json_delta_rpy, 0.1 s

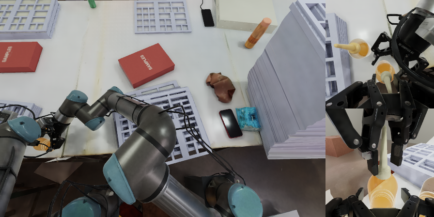R 279 557 54, -57 67 -47, 76 65 0, 83. L 280 562 128, 1 0 -100, -29 -96 0, 44. Camera 133 19 804, 37 -6 -93, -7 -100 4

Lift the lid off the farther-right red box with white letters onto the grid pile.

{"right": {"position": {"x": 5.2, "y": -6.4, "z": 4.3}, "grip": 0.96}, "left": {"position": {"x": -0.2, "y": -0.1, "z": 11.7}}}
